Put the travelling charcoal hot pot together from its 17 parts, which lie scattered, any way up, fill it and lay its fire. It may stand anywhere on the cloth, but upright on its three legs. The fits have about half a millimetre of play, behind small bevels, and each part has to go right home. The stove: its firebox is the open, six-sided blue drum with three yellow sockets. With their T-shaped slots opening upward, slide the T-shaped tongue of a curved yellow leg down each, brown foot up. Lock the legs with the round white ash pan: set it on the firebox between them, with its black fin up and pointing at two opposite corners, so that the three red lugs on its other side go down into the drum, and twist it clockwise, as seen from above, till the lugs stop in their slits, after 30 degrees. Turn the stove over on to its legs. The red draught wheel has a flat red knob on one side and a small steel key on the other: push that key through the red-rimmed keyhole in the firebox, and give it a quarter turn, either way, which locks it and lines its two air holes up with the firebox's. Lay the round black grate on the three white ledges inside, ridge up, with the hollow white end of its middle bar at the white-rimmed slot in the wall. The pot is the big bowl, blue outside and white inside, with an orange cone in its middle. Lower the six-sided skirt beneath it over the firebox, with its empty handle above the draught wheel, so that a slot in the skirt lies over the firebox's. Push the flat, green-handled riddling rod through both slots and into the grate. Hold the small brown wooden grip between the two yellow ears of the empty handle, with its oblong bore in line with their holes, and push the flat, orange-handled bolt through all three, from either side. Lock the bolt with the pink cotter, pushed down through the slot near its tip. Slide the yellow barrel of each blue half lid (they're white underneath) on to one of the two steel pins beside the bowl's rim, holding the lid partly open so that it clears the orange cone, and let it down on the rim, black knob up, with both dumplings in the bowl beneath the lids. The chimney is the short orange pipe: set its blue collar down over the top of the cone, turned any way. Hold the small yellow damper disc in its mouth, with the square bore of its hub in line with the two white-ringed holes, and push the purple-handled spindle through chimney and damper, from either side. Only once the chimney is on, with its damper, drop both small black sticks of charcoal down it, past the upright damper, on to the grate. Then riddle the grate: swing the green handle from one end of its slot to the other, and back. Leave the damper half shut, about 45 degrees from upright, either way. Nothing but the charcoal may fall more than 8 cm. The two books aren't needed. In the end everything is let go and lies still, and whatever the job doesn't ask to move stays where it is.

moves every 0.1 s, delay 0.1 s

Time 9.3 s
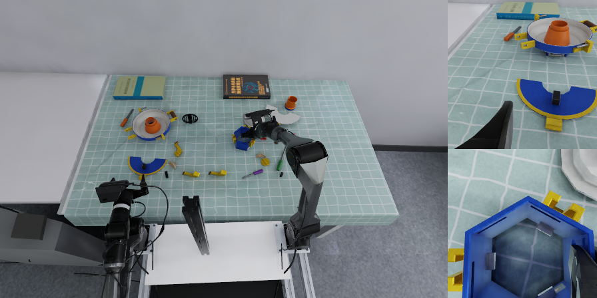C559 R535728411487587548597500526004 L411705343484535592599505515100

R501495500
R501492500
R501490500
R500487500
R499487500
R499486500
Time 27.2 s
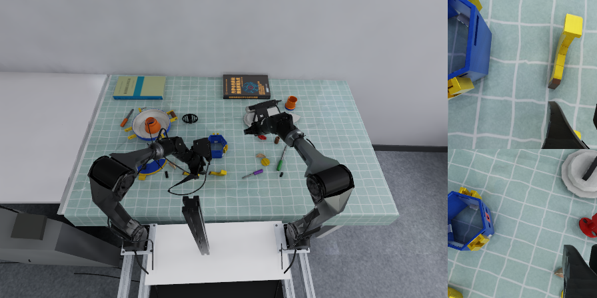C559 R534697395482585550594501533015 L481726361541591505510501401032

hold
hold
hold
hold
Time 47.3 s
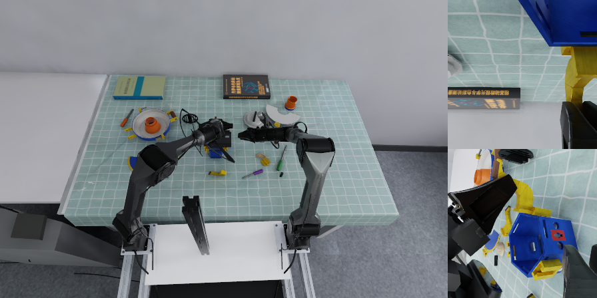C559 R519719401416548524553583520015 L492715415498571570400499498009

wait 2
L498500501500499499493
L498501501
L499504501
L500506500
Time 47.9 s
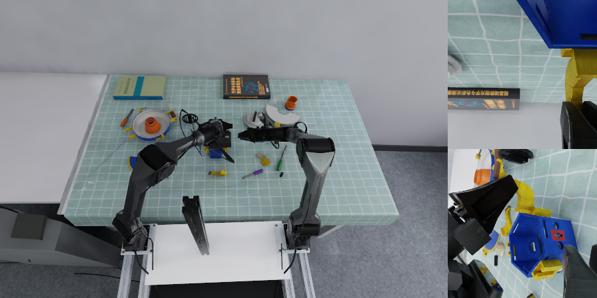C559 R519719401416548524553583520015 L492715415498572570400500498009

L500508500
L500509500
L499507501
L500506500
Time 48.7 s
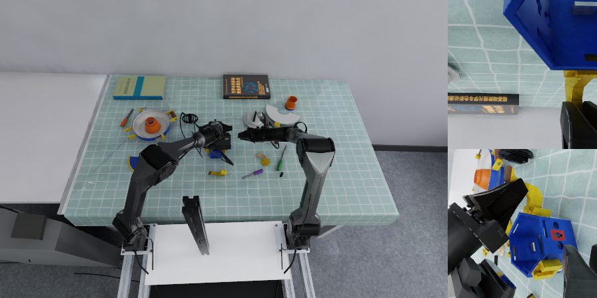C559 R519719401416548524553583520015 L492719415498571570400500497009

L501502500
hold
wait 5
L501501499500501500514
L501501500500501500512
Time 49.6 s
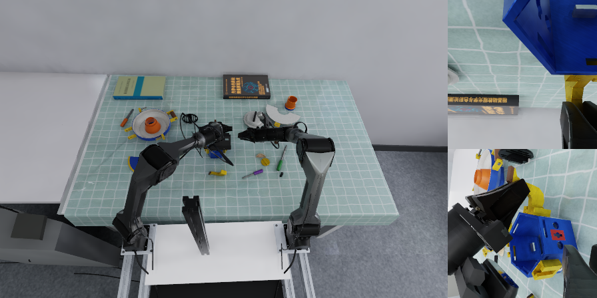C559 R519719401416548524553583520015 L492720415498571570400500497010

L501501500500501500508
hold
hold
hold
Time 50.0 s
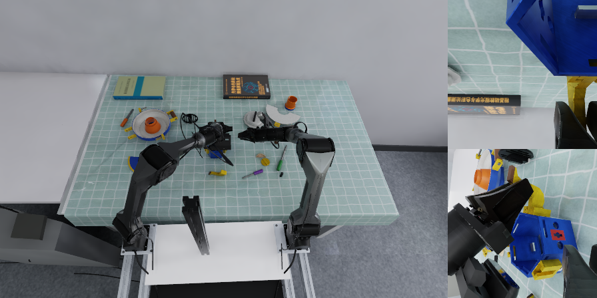C559 R519719401416548524553583520015 L492720415499571570400500498019

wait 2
L499498497
L500495494
L500489489
L501482485
L502479485
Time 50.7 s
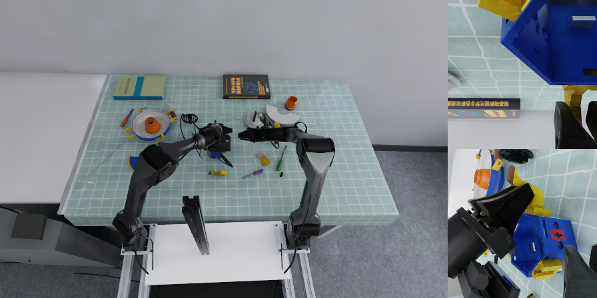C559 R519719401416548524553583520015 L492721413499572570400499499019

L501481488
L499487492
L498491495
L498493496
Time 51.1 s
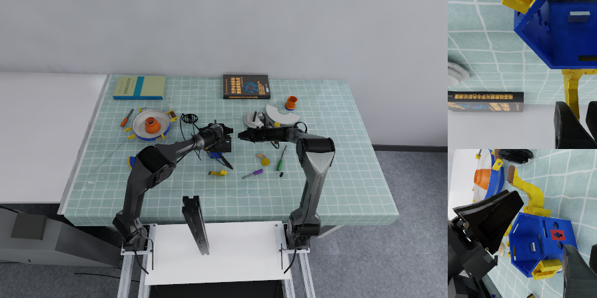C559 R519719401416548524553583520015 L493717410500571570400500500019

L498494497
L499494497
L499494497
L499493497
L499493497
L499493497
L499494497
L499493497
L499494497
L499495498
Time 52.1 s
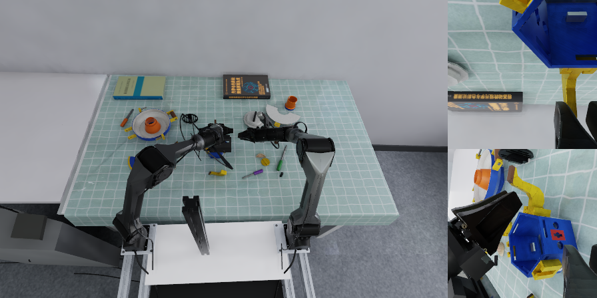C559 R519719401416548524553583520015 L493716410500571570400500500019

L500496498
L499496498
L499496498
L499496498
L499496498
L500496498
L500497498
L500498499
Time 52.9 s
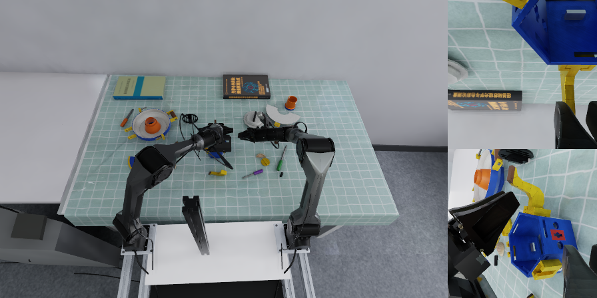C559 R519719401416548524553583520015 L493716410500571570400500499019

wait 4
L496497500500498499500
L493495501500496497500
L485492503500491494500
L477490504499487491500
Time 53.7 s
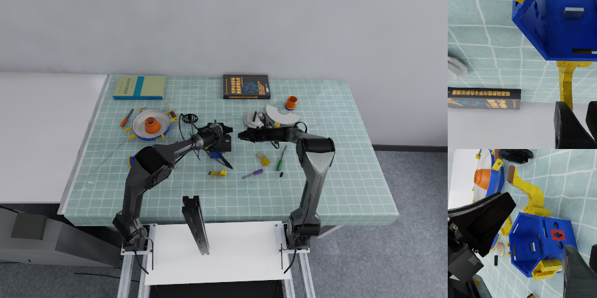C559 R519719401416548524553583520015 L492714409500571570400502497019

R496497497501498499521 L470487504499483489500
R493494493501496499521 L466485504498481487500
R487488484501491496510 L465485503498480486500
R482483476502486493500 L466485502499480486500
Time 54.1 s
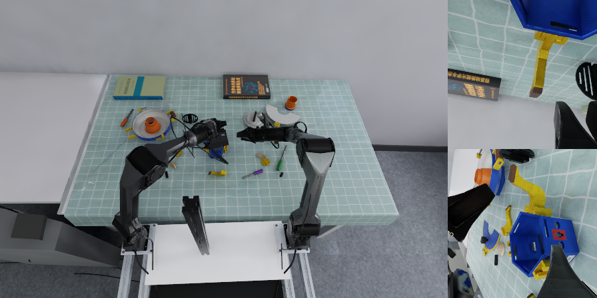C559 R518719400416548523553582521035 L484709410496572569403514480019

R479485469502482490500 L466486501499480486500
R479489467503480488500 L466486500499480486500
R482498467504480486500 L467487499499480485500
R484504468504480486500 L468487497499480485500
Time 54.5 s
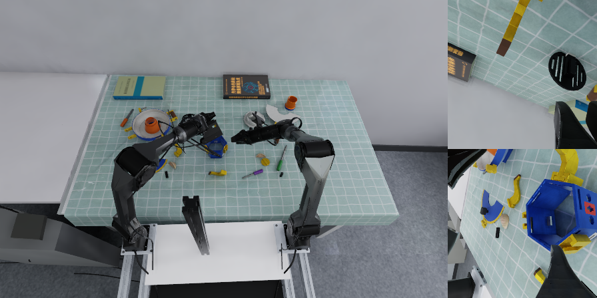C559 R511715390418556507555576533035 L473703411492573567413528460019

R487507469505481486500 L468487496499480485500
R490508471506481486500 L468487496499479486500
R492508473507481486500 L469487495500479486500
R494507475507481486500 L469488494500480485500
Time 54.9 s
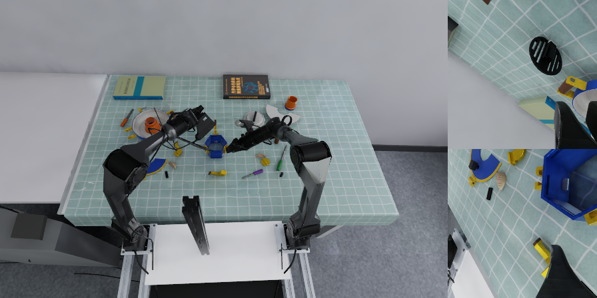C559 R507717379427568492557566549035 L463698409489576565429539442019

R496507477508482486500 L470488493500480485500
R498506478508482486500 L471488492500480485500
R500505481509482486500 L472489491500480485500
R501505483510483486500 L472489491500480485500
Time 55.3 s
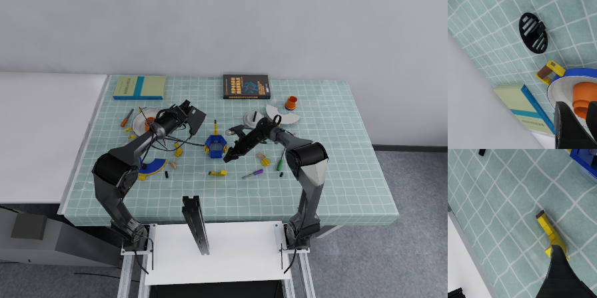C559 R505720371441579483553554565035 L454693407487577562450549428019

R502504486511483486500 L473489490501480485500
R502503488512483486500 L473490489501480485500
R503501491513483486500 L475494489501480485500
R503500494513484487500 L476498489501481485500
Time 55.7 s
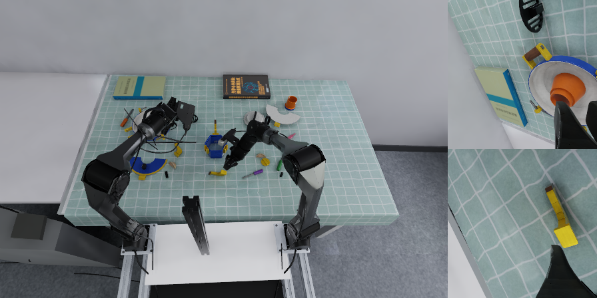C559 R505722364458588480544540580035 L445689403486579560475556421019

R502499499510490491500 L483501493501486489500
R502498501509492493500 L487505495501489491500
R502497502509493493500 L490507497501490492500
R501496503509492494500 L491508497502491492500
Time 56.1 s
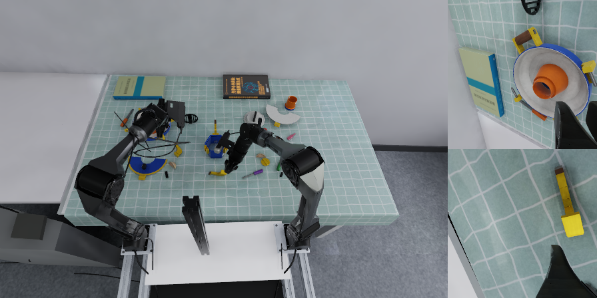C559 R506723361470594482536528589035 L439690399485580557494557418019

R500496503508493495500 L493506499502492493500
R500496504509492494500 L494505501503494494500
R500495503511490492500 L496505502503495495500
R500494504511491493500 L497504502503496495500
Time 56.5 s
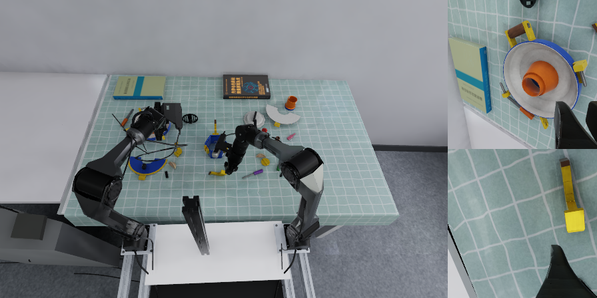C559 R506723360478597486528519594035 L437692397485581556503557418019

R501493505512490493500 L498502503502497496500
R500492506513490493500 L499500504502498497500
R499492506512491494500 L500499504502499498500
R498492507510494496500 L500498504502499498500
